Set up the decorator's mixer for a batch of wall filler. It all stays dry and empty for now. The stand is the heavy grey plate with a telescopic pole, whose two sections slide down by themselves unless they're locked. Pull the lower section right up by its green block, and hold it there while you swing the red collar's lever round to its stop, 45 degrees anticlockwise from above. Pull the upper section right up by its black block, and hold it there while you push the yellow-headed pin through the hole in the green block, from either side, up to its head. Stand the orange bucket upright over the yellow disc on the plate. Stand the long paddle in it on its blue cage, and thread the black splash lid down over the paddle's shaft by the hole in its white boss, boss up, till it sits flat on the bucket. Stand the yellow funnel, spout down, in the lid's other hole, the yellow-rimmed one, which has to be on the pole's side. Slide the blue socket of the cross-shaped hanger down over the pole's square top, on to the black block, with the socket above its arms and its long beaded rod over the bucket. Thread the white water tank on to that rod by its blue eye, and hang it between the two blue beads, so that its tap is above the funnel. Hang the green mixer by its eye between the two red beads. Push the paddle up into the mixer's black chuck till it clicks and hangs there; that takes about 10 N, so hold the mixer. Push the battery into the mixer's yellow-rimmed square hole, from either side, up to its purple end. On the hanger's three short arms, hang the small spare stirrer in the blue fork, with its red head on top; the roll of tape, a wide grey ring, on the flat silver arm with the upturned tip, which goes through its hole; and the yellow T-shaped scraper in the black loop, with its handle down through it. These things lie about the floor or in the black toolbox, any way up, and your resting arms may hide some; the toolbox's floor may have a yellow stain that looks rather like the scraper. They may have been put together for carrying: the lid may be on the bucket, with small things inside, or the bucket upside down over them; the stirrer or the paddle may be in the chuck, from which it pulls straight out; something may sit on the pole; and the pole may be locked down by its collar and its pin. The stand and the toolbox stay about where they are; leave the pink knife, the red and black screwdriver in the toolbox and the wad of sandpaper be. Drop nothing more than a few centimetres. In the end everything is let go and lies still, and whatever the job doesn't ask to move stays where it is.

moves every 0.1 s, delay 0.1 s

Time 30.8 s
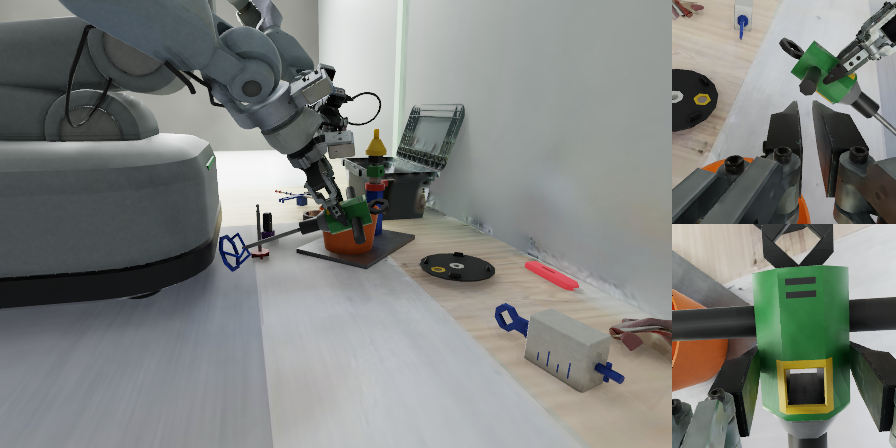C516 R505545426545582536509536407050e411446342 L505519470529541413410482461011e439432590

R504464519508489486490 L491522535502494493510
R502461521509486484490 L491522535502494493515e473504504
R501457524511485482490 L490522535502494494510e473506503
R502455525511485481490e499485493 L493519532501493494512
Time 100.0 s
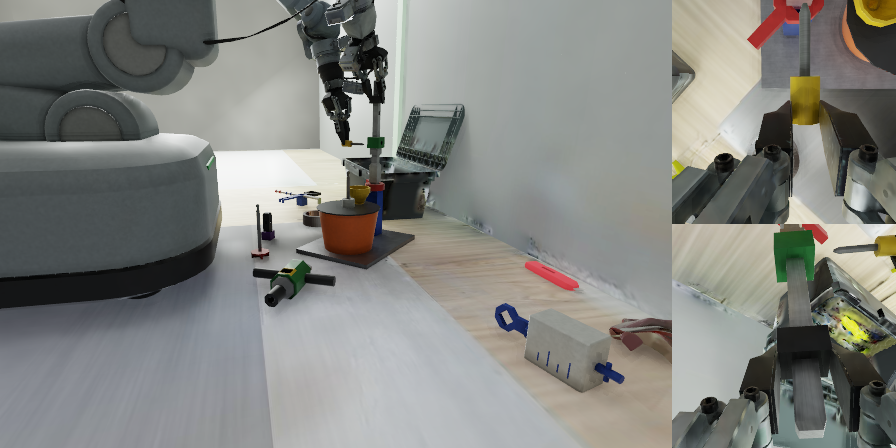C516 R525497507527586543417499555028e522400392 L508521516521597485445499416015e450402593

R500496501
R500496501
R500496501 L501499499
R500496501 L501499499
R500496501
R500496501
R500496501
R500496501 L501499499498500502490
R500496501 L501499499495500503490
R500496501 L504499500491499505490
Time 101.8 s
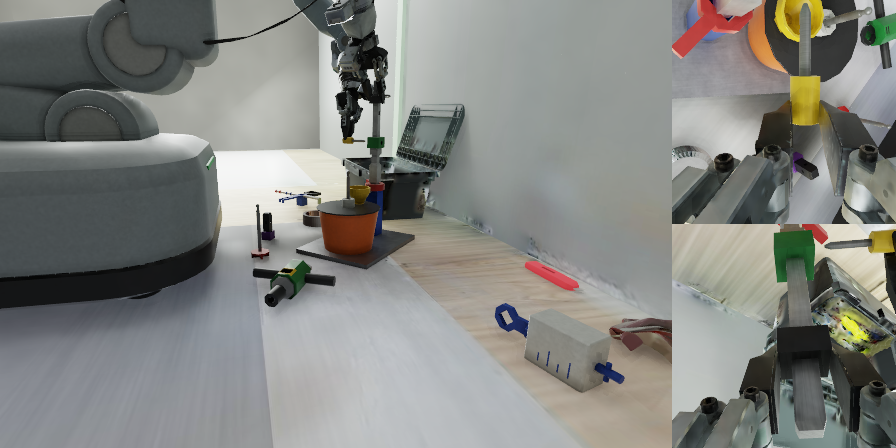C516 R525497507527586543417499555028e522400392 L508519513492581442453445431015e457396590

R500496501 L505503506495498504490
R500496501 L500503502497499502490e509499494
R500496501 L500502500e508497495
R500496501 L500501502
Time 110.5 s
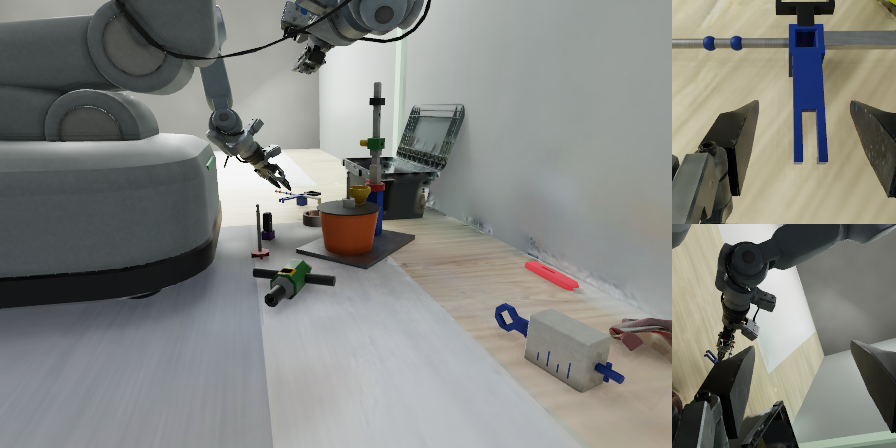C516 R479473475453518587520407530059e494401345 L459565588549571552574499432052e398437591

L516516513501500500494e489517488
L509514512501499500494
L506511509501500500495
L505509505
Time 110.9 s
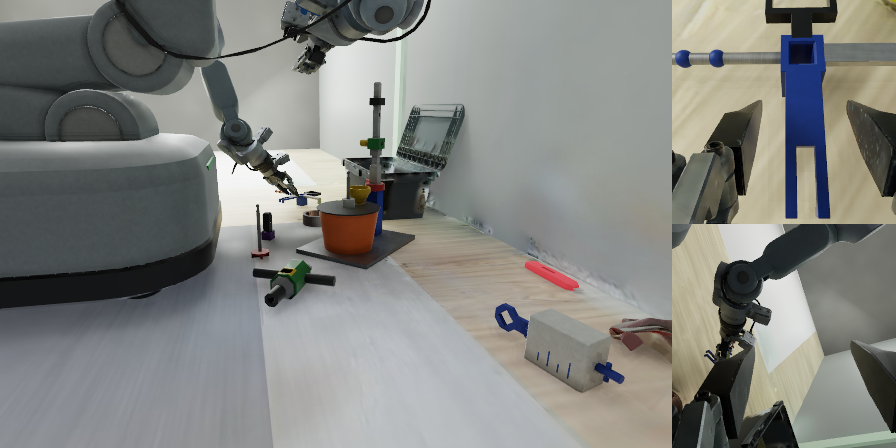C516 R479473475453518587520407530059e494401345 L465572593549570552573499432048e396442587

L504504503500500500460e494505496
L503501501500500500460e493503496
L500501499500500500465
L500501498500500500479
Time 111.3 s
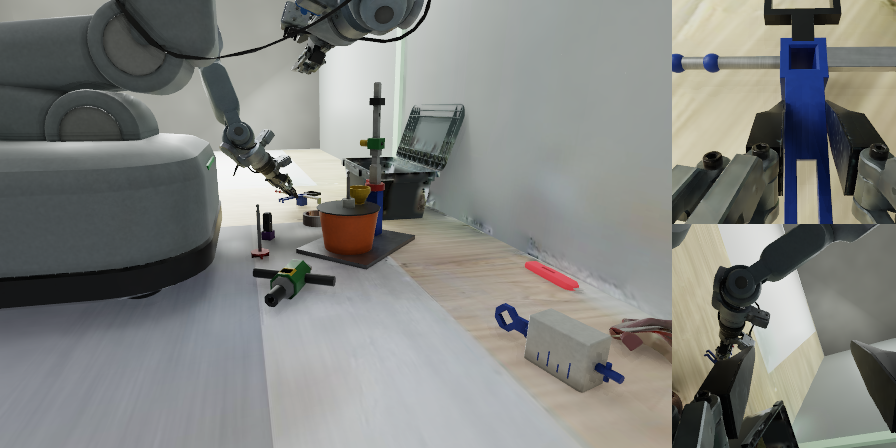C516 R479473475453518587520407530059e494401345 L466573594549570552573499432022e395443586

L500501498499500501479
L500501498499500501479
L500501498
L500501498
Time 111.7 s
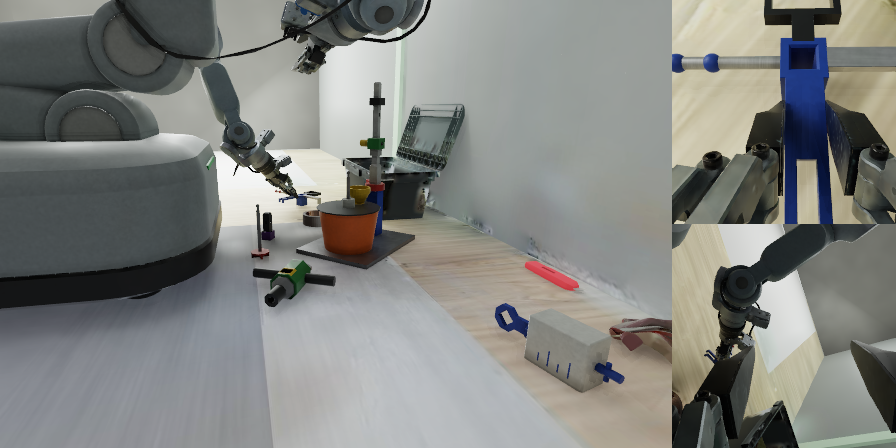C516 R479473475453518587520407530059e494401345 L466573594549570552574499432022e395443586

L500501498
L500501498
L500501498
L500501498
L500501498
L500501498
L500487497
L500473497
L501462488494502497490
L501459478488503495490e483456516
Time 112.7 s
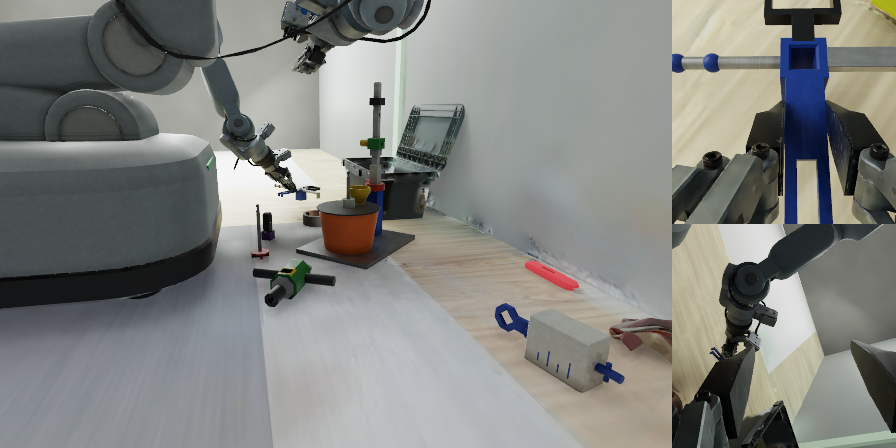C516 R479473475453518587520407530059e494401345 L466566594549571551573499432022e394437589

L501455467482505493490e484446517
L501454458477506492490
L500452454475506492490
L500452451475506491490
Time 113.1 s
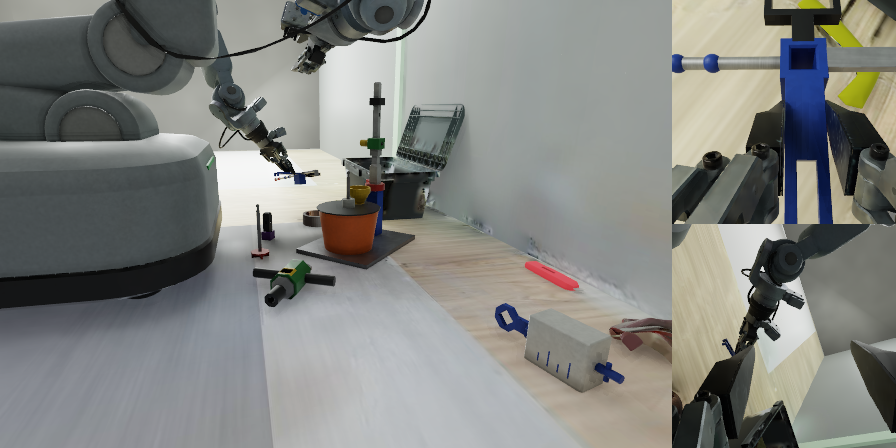C516 R479473475453518587520407530059e494401345 L465549580558577526568472432022e391415596

L499452449475507491490
L497454449475507492490
L495456448475507493490
L494457447475507493490
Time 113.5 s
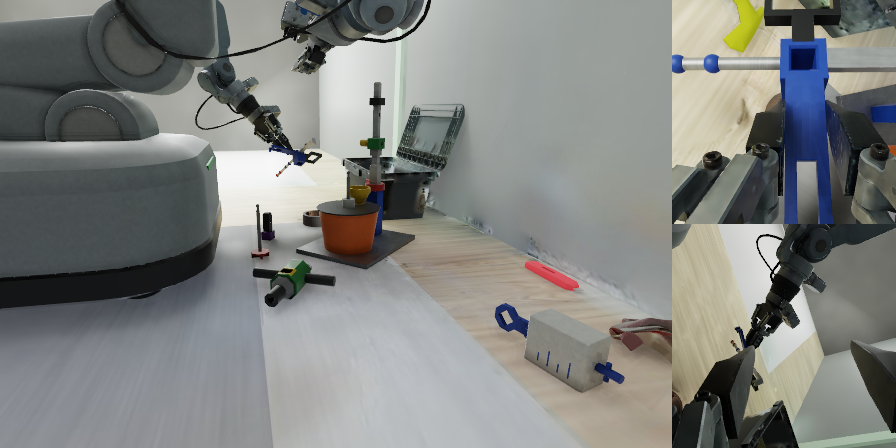C516 R479473475453518587520407530059e494401345 L466529560569572491556440443022e397394600

L495458448475506492490
L495459449474506492490
L495460449474506492490
L495460451475506492490e502506501
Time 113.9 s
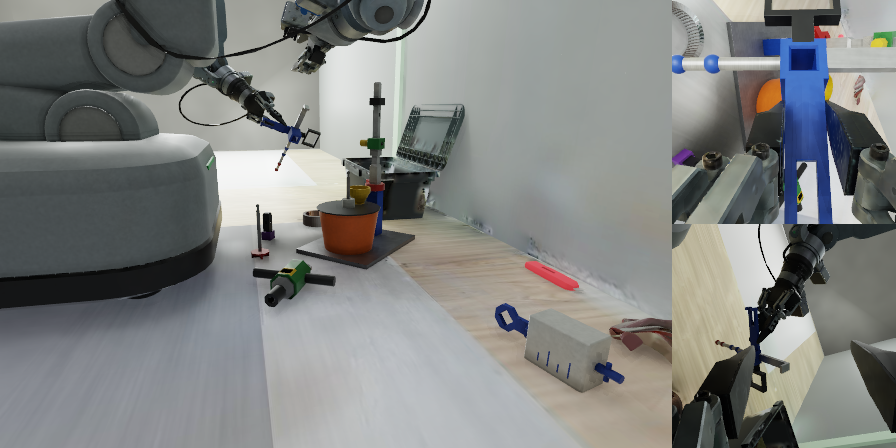C516 R479473475453518587520407530059e494401345 L465511537575553460542416467022e400388600

L495461450475506493490e498513501
L497461449475507492490
L499463454477506492490
L499465459478505492490
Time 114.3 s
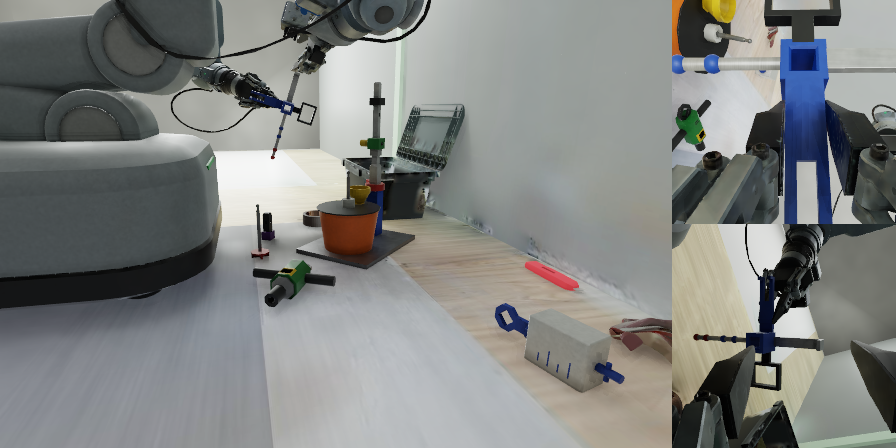C516 R479473475453518587520407530059e494401345 L463495516574526438531405497022e398393600

L500467462479504492490
L501469465480504493490
L501475473485504494490
L502480480489502495490
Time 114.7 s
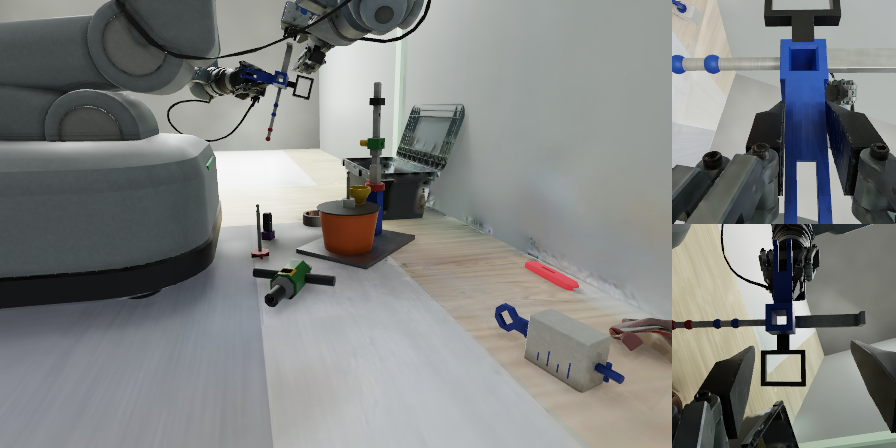C516 R479473475453518587520407530059e494401345 L462482500571499429523406524022e392405598

L502490490494501497490
L501496497
hold
hold
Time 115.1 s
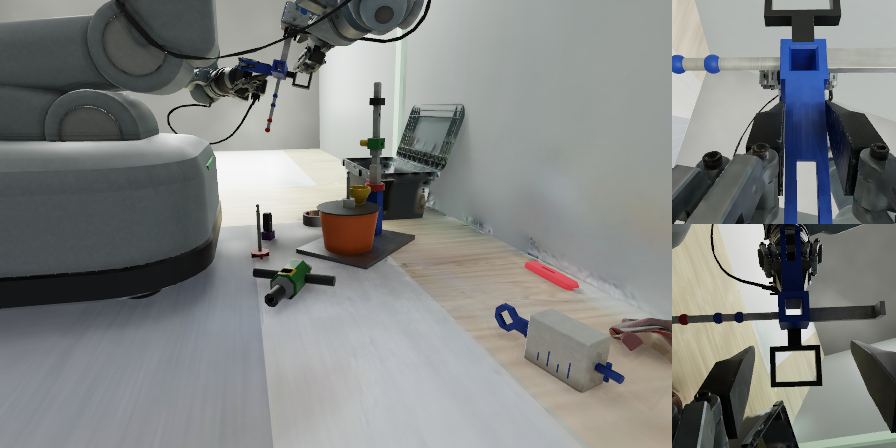C516 R479473475453518587520407530059e494401345 L462478497569491428521407531022e390410597

hold
R493503510
R487505521
R477507528
R475507532501499502500
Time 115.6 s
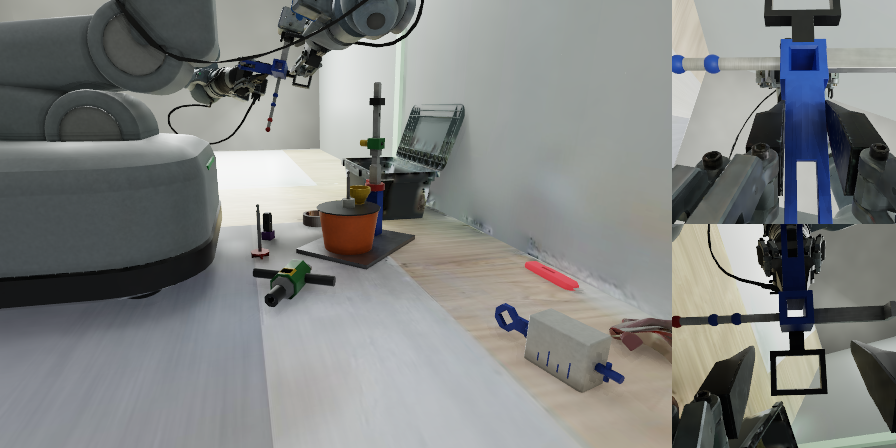C516 R477475481454518587520407530059e498403349 L463478497569491428520407531022e390410597

R477505530501499502494e523509527
R481505526500499501494e520507525
R486504517499499500494
R490503512
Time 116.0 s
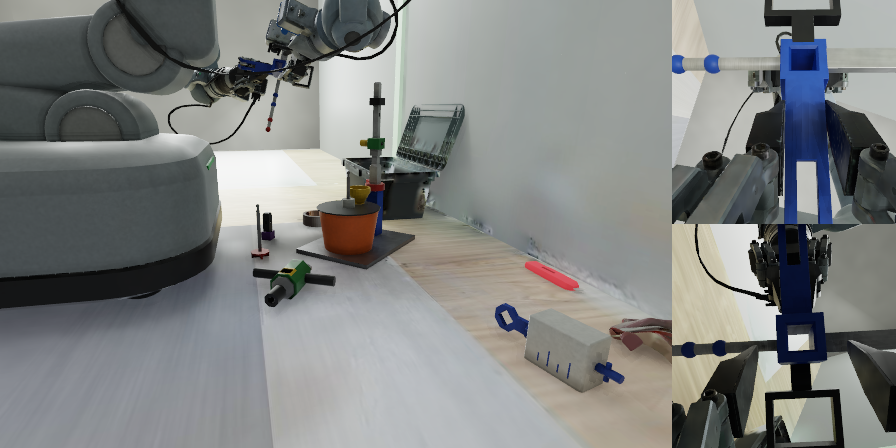C516 R469477492454517587521407530054e506406358 L463478497569491428520407531022e390410597

R495501506500499500460
R497500502501499500460
R500500500500500500460
R500500500500500500473
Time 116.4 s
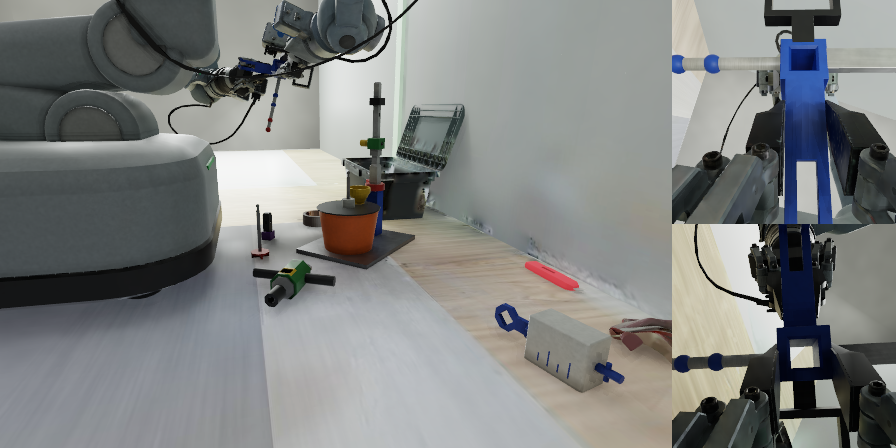C516 R467477495453517587521407530028e507407360 L463478497569491428520407531022e390410597

R500500500500500500473
R500500500500500500473
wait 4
L500500500500500500525
L500500500500500500525
L500500500500500500522
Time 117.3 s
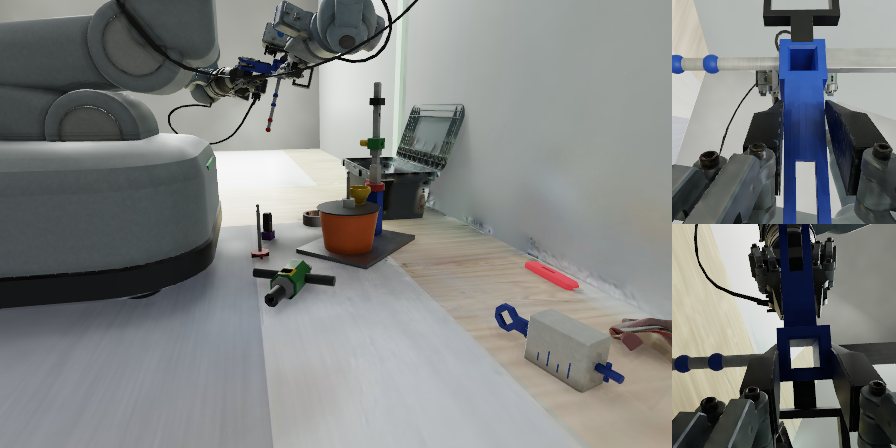C516 R467477495453517587521407530028e507407360 L463478497569491428520407531032e390410597

L500501499500500500507
hold
hold
hold
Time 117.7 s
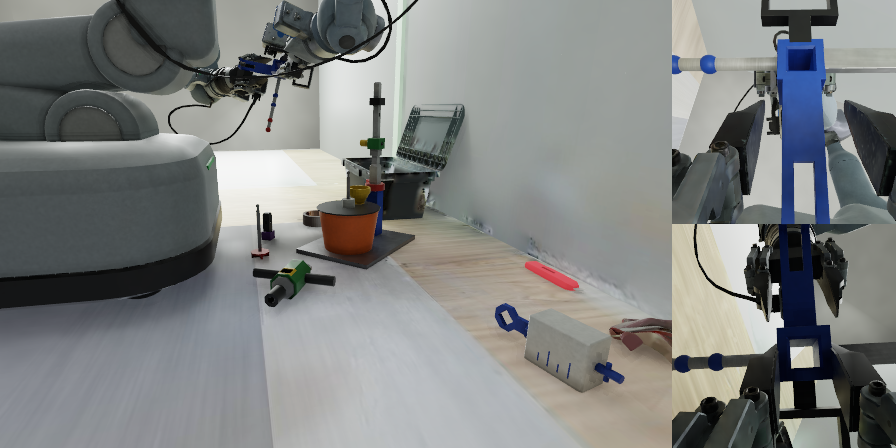C516 R467477495453517587521407530028e507407360 L463478496569491429520407531045e390410597

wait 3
L491502509
L483502518
L474507525
L470508529501500502500
R505500501496501500490 L478517531506497506500
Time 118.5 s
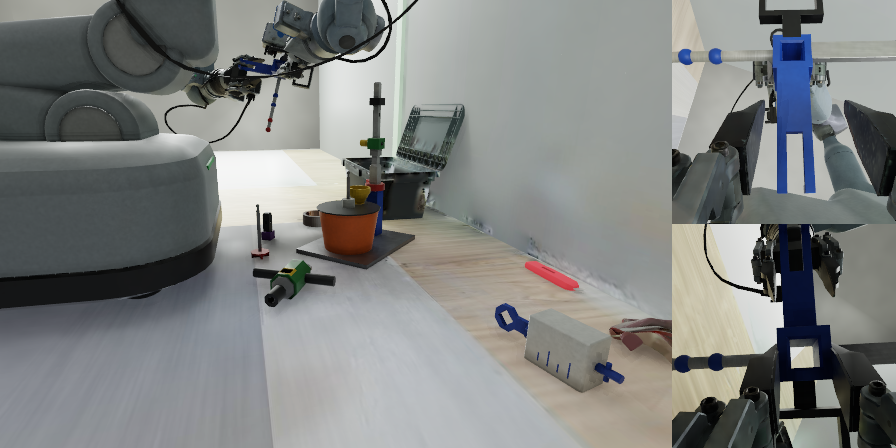C516 R467477495453517587521407530028e507407360 L456478504569489429518407532045e391406598

R511499502493502501490e506483506 L488524531510494509500
R518496504489503502490e507474508 L499529531514491512500
R522498505485503503490 L505534532517489514500
R528494507482504503490 L506530528516489514500
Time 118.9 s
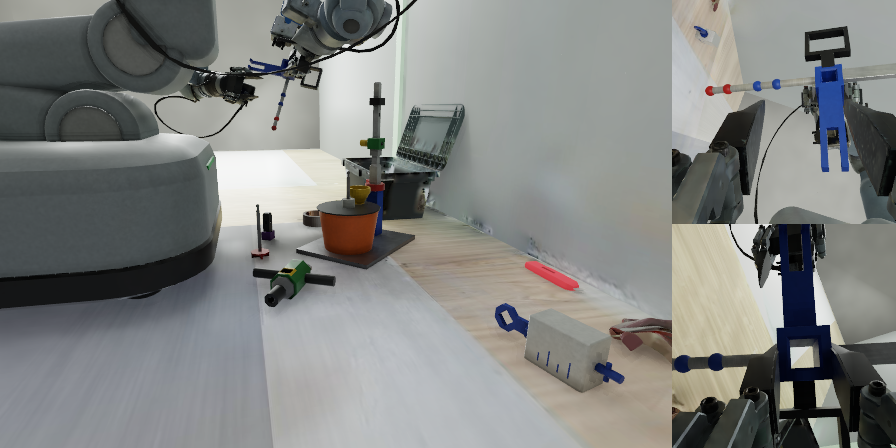C516 R473477496456527586526413541028e509399362 L454489518577511437528406518045e396397600

R532493507479504503490 L506528524514489513500
R537491508477505502490 L509529524515489513500
R541492509476505502490e507460525 L512531526516489514500
R543493509476505502490e506466528 L516532526517488514505
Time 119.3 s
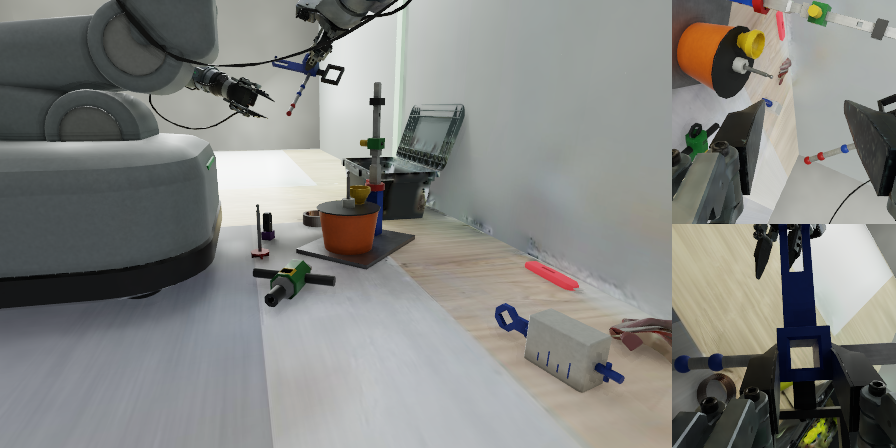C516 R487475499459551576535432564028e513383371 L458503531581540457545411501045e401391600

R545491511477506502490 L520533526517487514505
R546493511477506502490 L524533524517487514505
R547495511477506502490 L526533523517488513500
R546499510477506502490e508488545 L529533523517488512500
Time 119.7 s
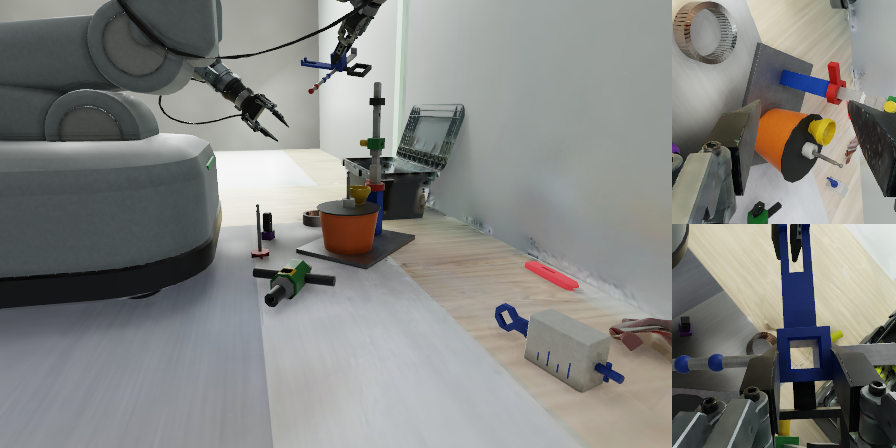C516 R503473502460572557545461580028e516370386 L465519544574566487565425488050e399394600

R544501511478506502490e509499545 L531535524517487512500
R537503511481506503490 L534535524517486512500
R533506510483506502490 L536537526518486512500
R526508507487505502490 L536541530519485513500e480609452
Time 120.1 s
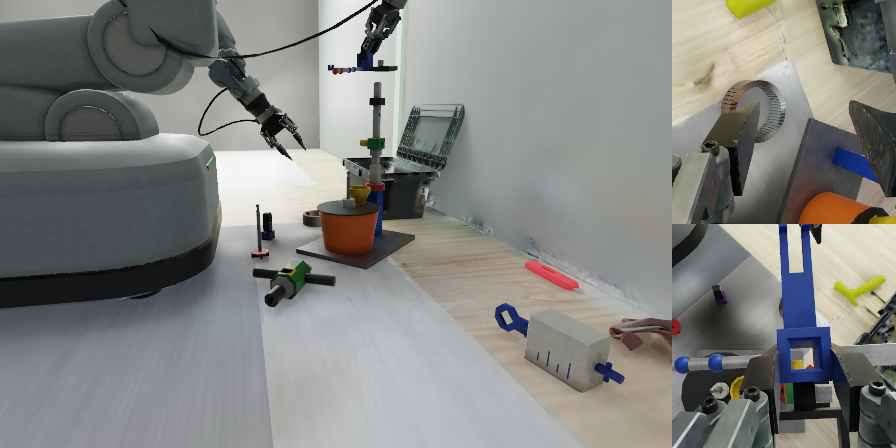C516 R517475505460585535552489585028e519368403 L475534552560579516580443483051e389418594

R520508505490503501490e506517521 L536547537522482515500e508611445
R512506501495502501490e506517506 L539552538523481517500e536607441
R503501504 L541554534523482517500e557597436
L537549527519485515500e560575438
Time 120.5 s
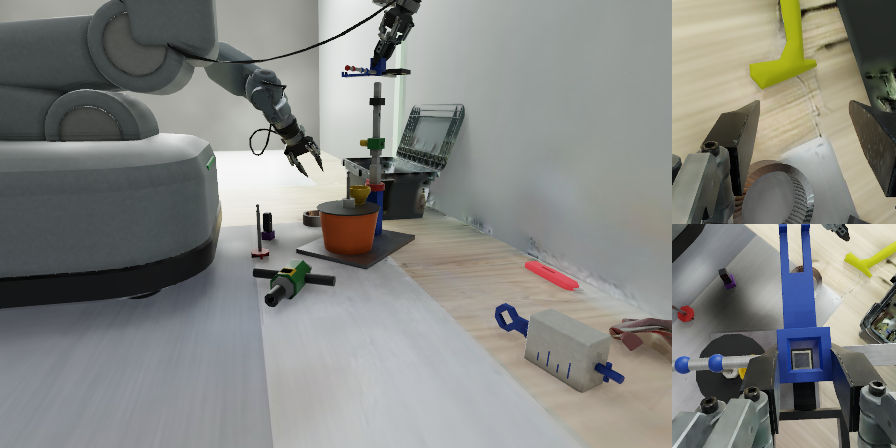C516 R524477507460587527555500583028e520372412 L487551564538579548592464487051e391453577

L529541523515488513500
L517530520511492510500
Re503509494 L513522514509495507500e526523461
Re503509494 L504512509505497504500e508515472
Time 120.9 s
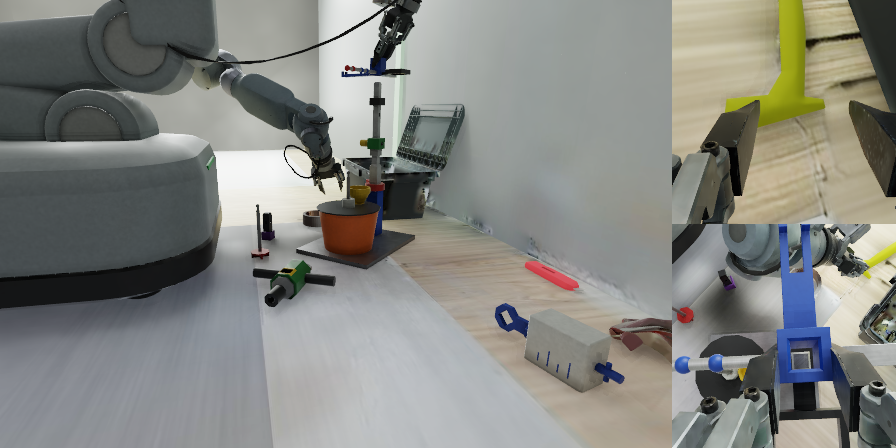C516 R524477506460587527555500583028e521373411 L499564572518571568598480495051e411474557

L495508502500497502500
L495503504
L497502500
L497502500
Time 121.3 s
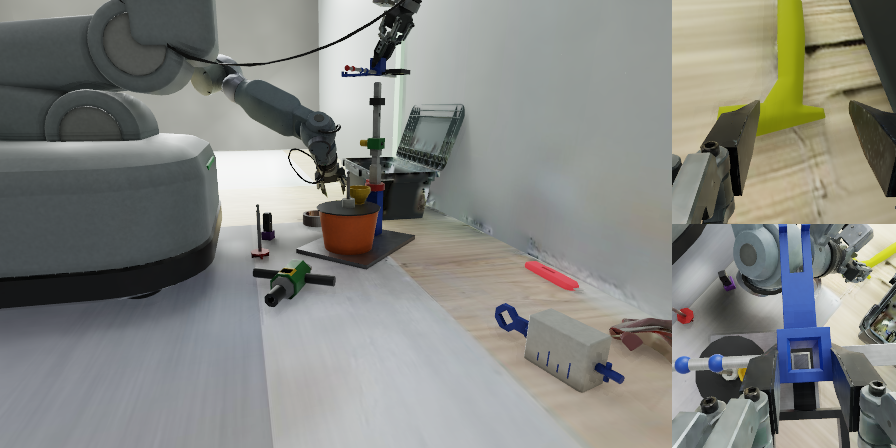C516 R524477507459587527556500583028e521375410 L500567573515570570598482497051e413477551

L498501500
L498501500
L498501500
L498501500
L498501500
L498501500
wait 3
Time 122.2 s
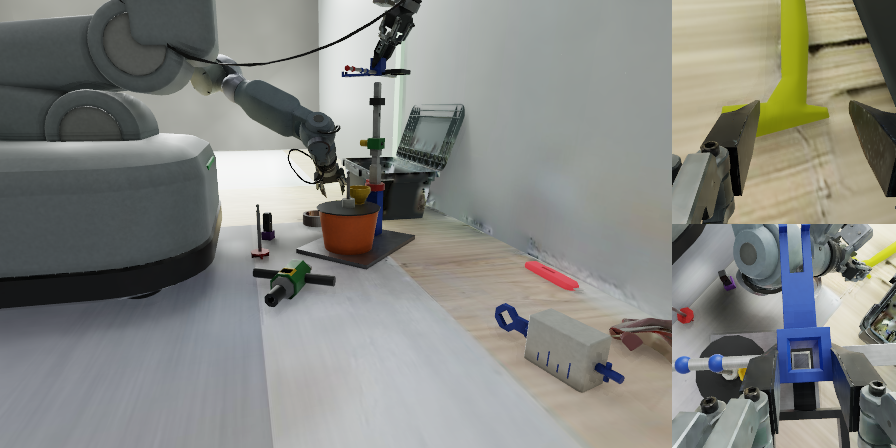C516 R524477507459587527556500583028e521375410 L499567573514570570598483497051e413477551

hold
R500502500
R500505500
R500506500501500500490
R500504500e502509494
R500504499e502510494
R498504501
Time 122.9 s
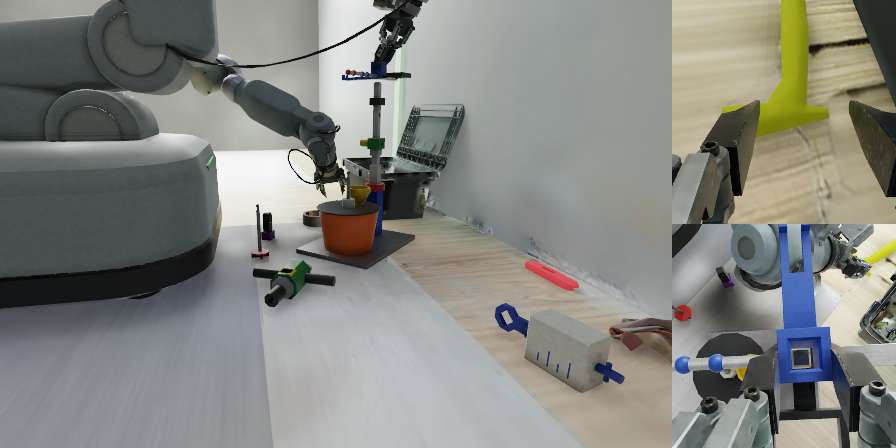C516 R524479506460587528555499583028e522377409 L499567573514570570598483497051e413477551

R499506501
R500504501
R500504501
R501505500e502510496
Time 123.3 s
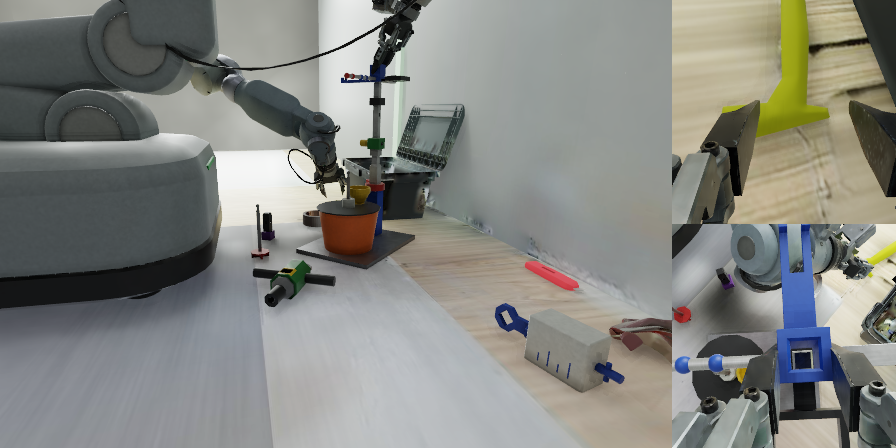C516 R524481507459587528556500583028e522379409 L499567573514570570598483497051e413477551

R500507500e502512495
R499503501
R500503500
R500504500
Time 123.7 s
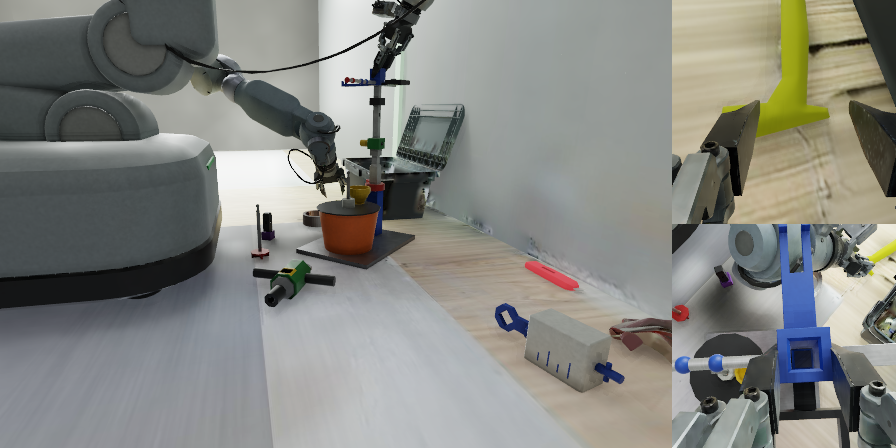C516 R524483507459587528555499583028e523382408 L499567573514570570598483497051e413477551

R500506500
R500504500
R500505500e501509496
R500506500e502511496
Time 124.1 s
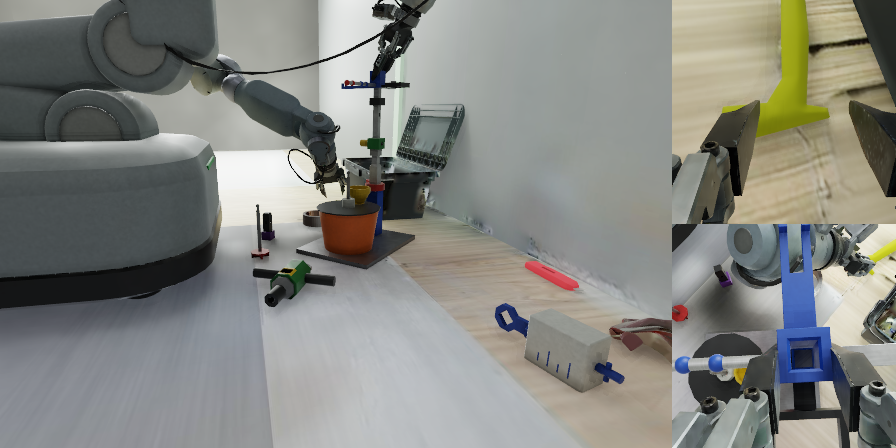C516 R524484507460587528555499583028e523383408 L499567573514570570598483497051e413477551

R499506500
R500503501
R500503501
R500505500
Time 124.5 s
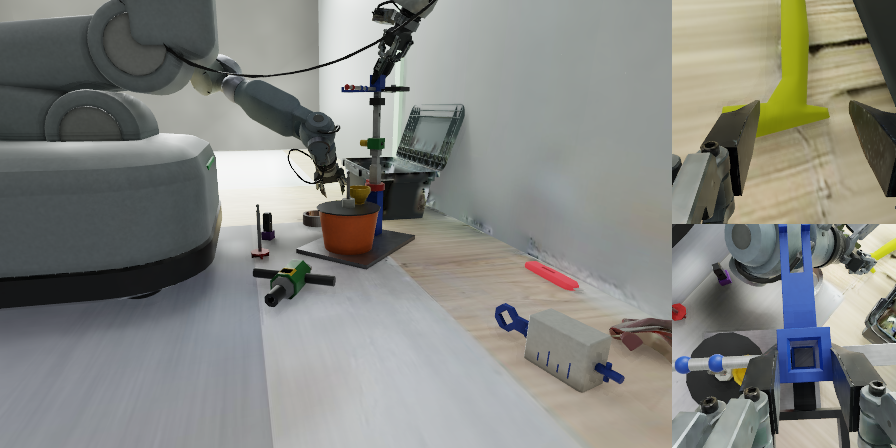C516 R524486507459587528556499583028e523386408 L499567573514570570598483497051e413477551

R500506500
R500504500
R500505500e501509497
R500506500e501511497
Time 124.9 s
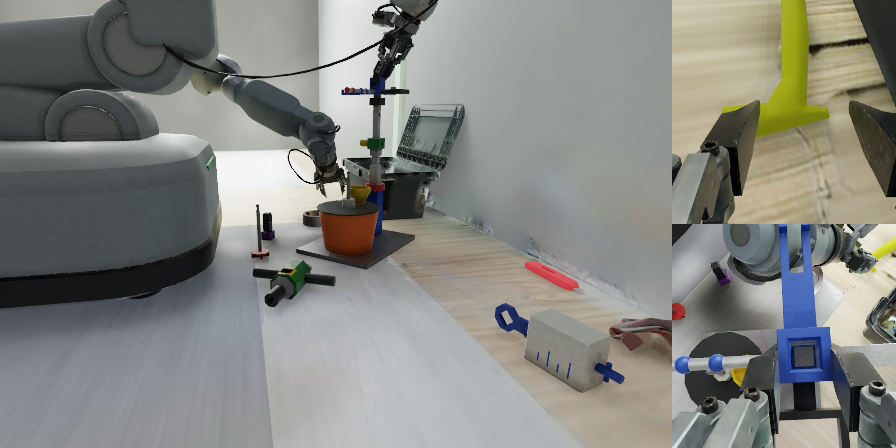C516 R524488507460587528555499583028e524388408 L499567573514570570598483497051e413477551

R500506501
R500503501
hold
hold
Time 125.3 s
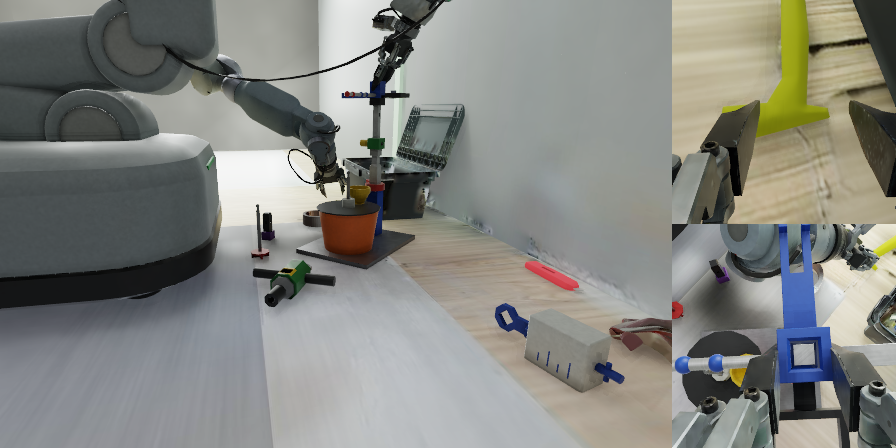C516 R524490507459587528556499583028e524390407 L499567573514570570598483497051e413477551

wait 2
R500501500500500500520 L500509508
R500501500500500500520 L500519516
R500501500500500500517 L499522522500500501495e497507484
R501500500500500500506 L502521521500500501495e498509480
R506489496 L498518515500498500495
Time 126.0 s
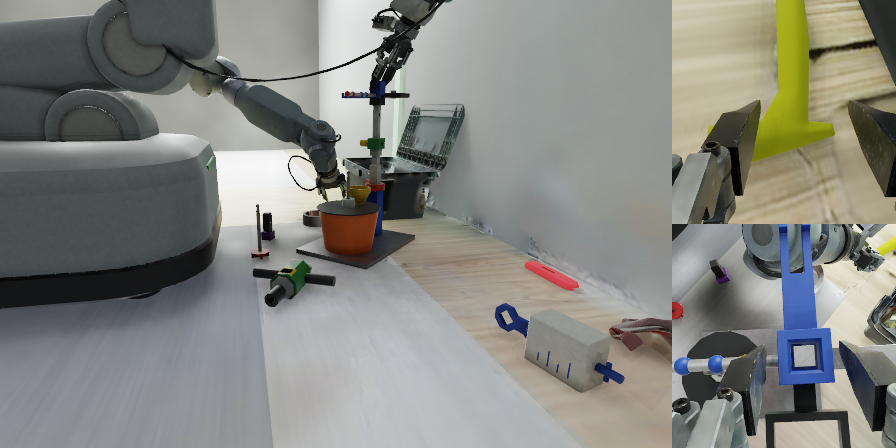C516 R524490507459587528556499583045e524390407 L501573579516571569598482496049e413478549

R511477492 L497513512
R518469486501503499500 L500506505500500500460
R521469481502505499500e497490474 L502500502500500500460e498504490
R520488464503512500500e493500450 L502499500500500500466e497504488
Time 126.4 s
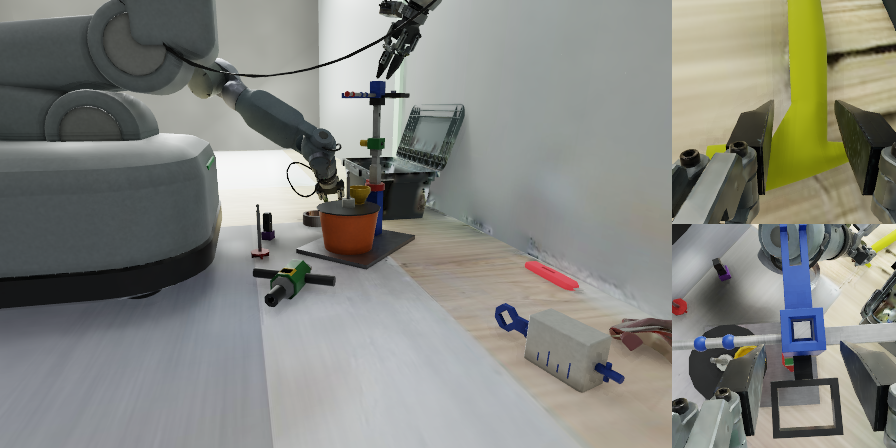C516 R529482503460587529557499582046e523387401 L500578583515570569598483496030e413479546

R518506453504518500500 L499501499499499500476
R514521442503521501509 L500501500500500500476
R509526440504522501509 L501500499500500500476
R508528439504522501513e466526428
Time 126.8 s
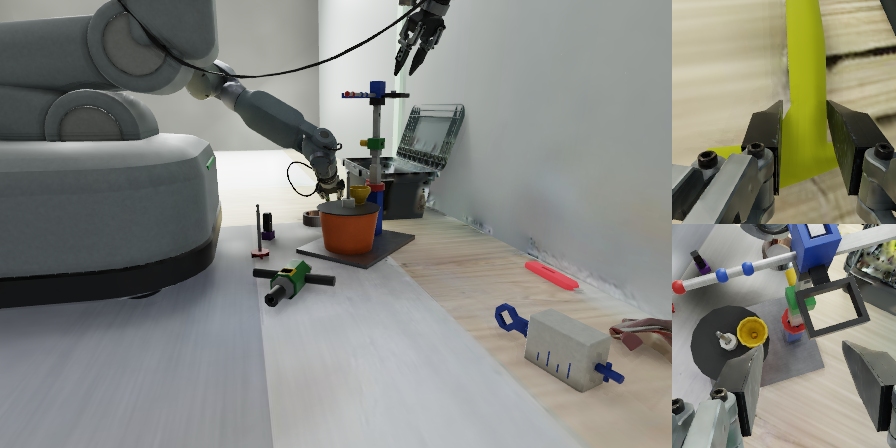C516 R538484484471585544577493563051e516389377 L500578583514571569599483497025e412480543

R507529440504522501509e461528434
R507528445505522501513 Le498503492
R507529443504521501509 Le498503491
R507531442504521501512
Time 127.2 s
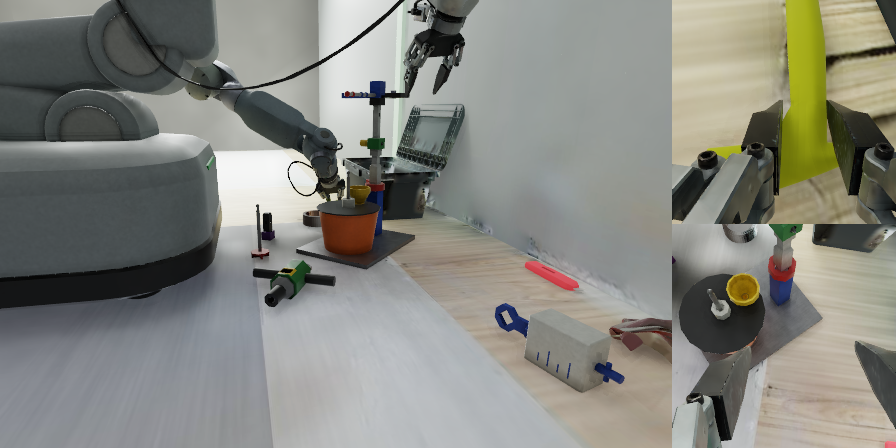C516 R543495459488582556593490535065e500398352 L500577583514571569599483497025e412481542

R507532442504522501509e455518463
R507533442504522502512e457517468
R508533443505521501509
R510533443505522501512
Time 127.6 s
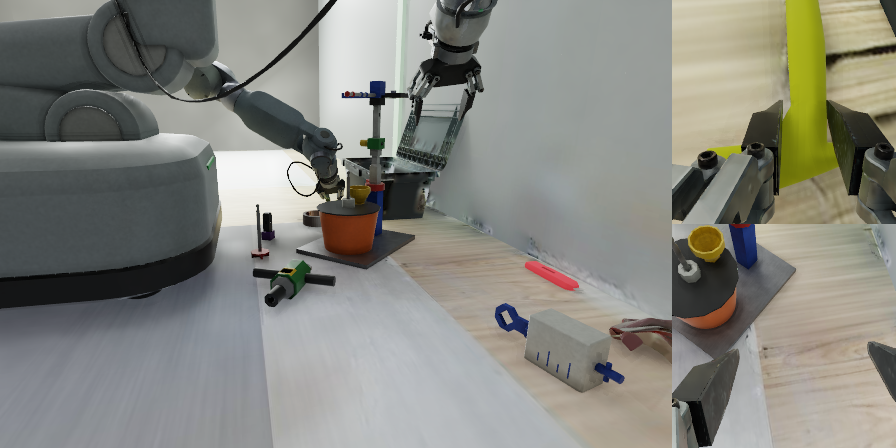C516 R548508435506578562599489504079e484403337 L500578583514571569599483497025e412481541

R510535441504523501508
R508538441503522501512
R508539441503522501508
R509539441504522502511
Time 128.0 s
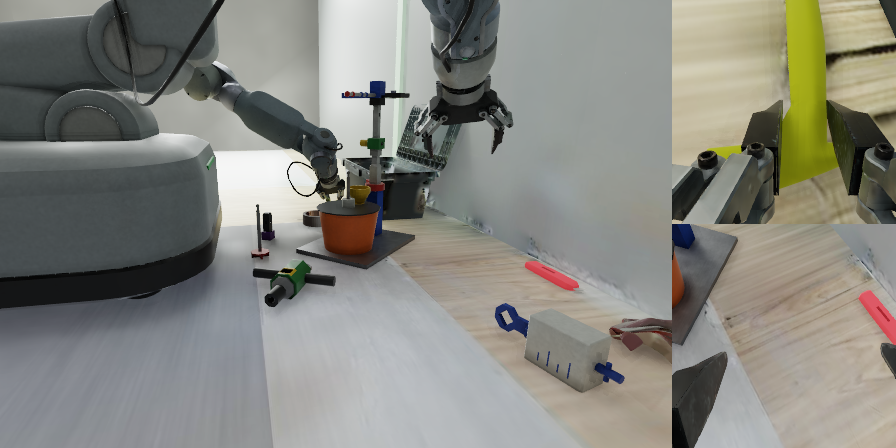C516 R553521413527573563595489472092e474405332 L500578583514571569599483497025e411481541

R509539439503522502507e492514498 Le498502495
R510541439503522501505e494518500 Le498502494
R512539442504523500500
R513541442503523501500
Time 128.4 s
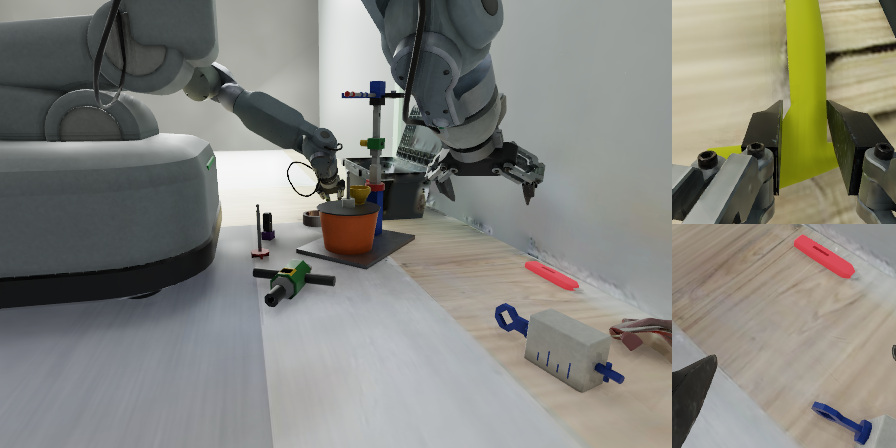C516 R558535390546569556581493442100e472411332 L500578583514571569599483497025e411481540

R513541443503522501500
R513540445503521501500
R513540447502521501500
R512530459502516500500e498530510
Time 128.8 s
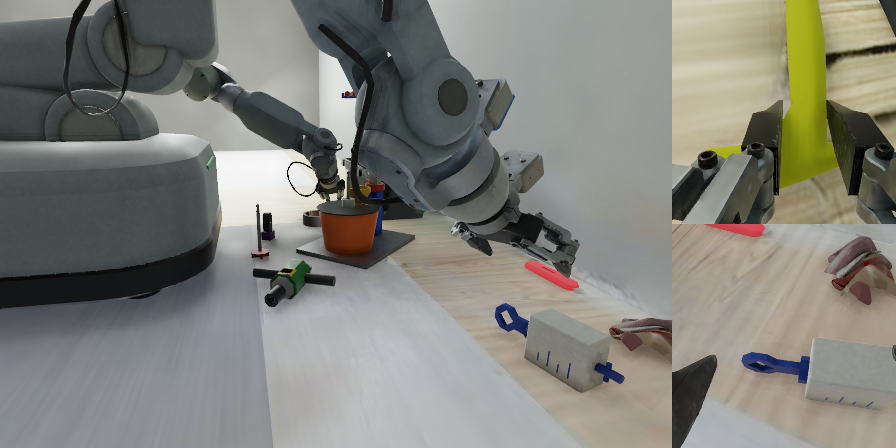C516 R565551368562566543558498419100e475421336 L500578583514571569599483497025e411481539

R510522470501512500500e495526508
R506511482501507500500
R502503493
R501499498
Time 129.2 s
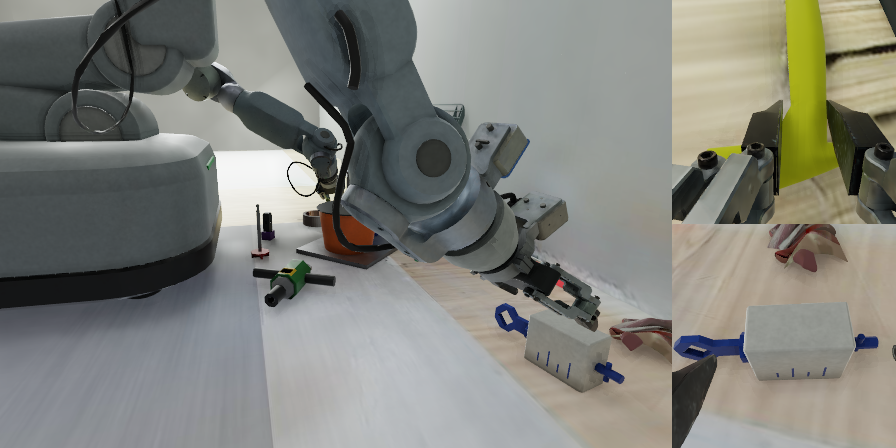C516 R567558358567566535547500412100e475430339 L500578583514571569599483497025e411481540

R501499500
R501499500
hold
R506509505501502499500 L500486500
R512518510501503498500 L500473500
R515522513 L503459498502502497490
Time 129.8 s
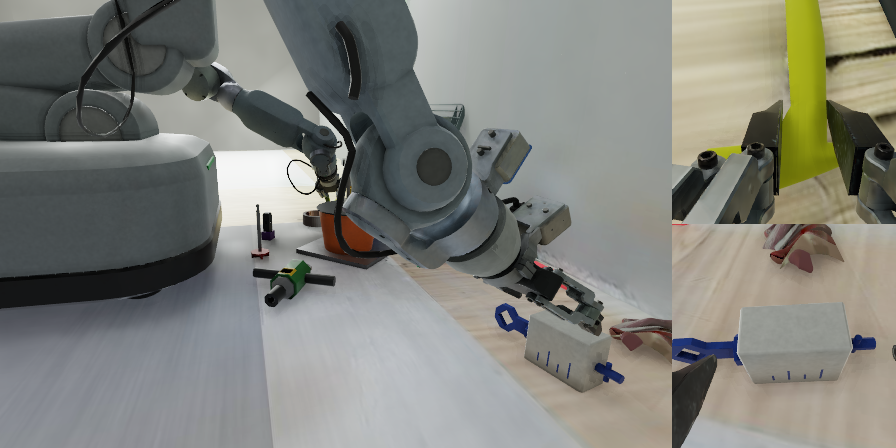C516 R569561359568565534545500411100e475432341 L499575583514571569599484497025e409481540

R518519508500501498500 L504453495503503496490
R516512503 L503444488504506494490e468496501
R511509501 L504435484505509492490e463495496
R507503498500501500460 L501433483507510492490
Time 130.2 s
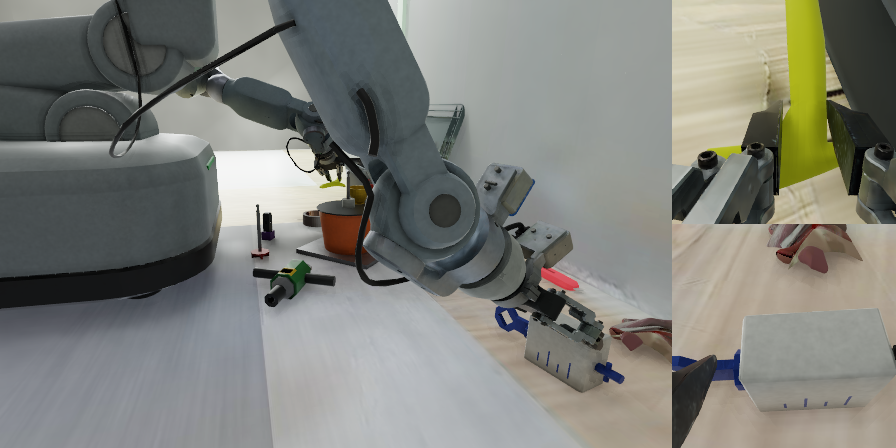C516 R575568364569563534545499410100e479441348 L500554581522565572597479489025e400479544

R503501498500500500460 L503431485510512491490
R501499499500500500460 L505432482513515491490e463490497
R501499499500500500460e495502498 L504434480515516492490e461490491
R500499500500500500460e495502498 L502439480515517493490
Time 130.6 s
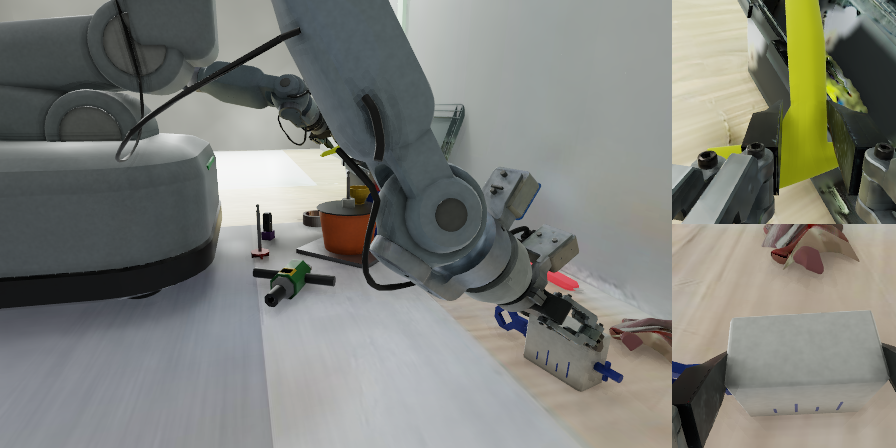C516 R576568364569563534545499411083e479443349 L502526575544548576590471467025e385474545

R500499499501501500460 L504438481517520493490
L504444478517522495490e468474519
L504449477516522496490e470472519
L502453480517521496490
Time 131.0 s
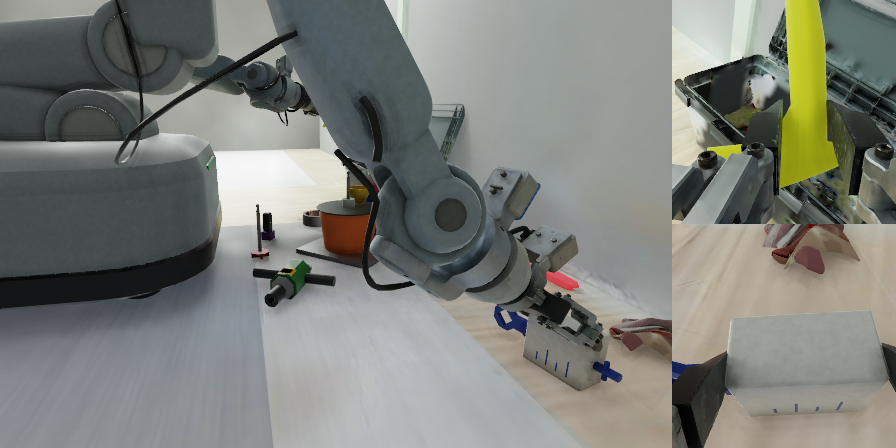C516 R576568364570563534544499410083e478443349 L505501567569524569573476436025e373465552

L503453480518521496490
L503459477517521497490
L504461476516522497490
L504464476517522497490
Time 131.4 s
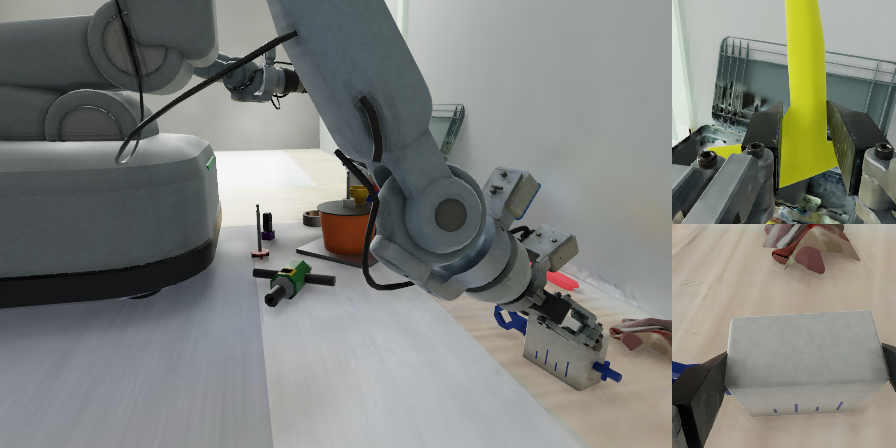C516 R576568364570563534544500410083e478443349 L507483559588504548548493412025e367451566

L504464477518522497490e500456534
L504467476517522498490e505455533
L504467477518521498490
L505469476518521497490
